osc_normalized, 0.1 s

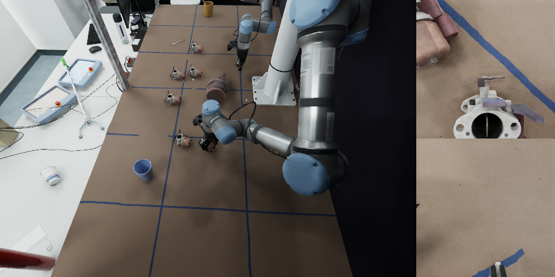R 205 -175 40, 0 0 -100, -49 -87 0, 7. L 387 475 36, 0 -1 -100, -75 -67 0, 66. Camera 364 1093 1017, 3 -56 -83, -100 -4 -1

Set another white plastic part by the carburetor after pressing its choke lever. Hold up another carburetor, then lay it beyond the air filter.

[0.005, 0.005, 0.142, 0.000, 0.000, 0.000, 0.99, 0.008, -0.045, 0.079, -0.055, -0.088, -0.045, 0.40]
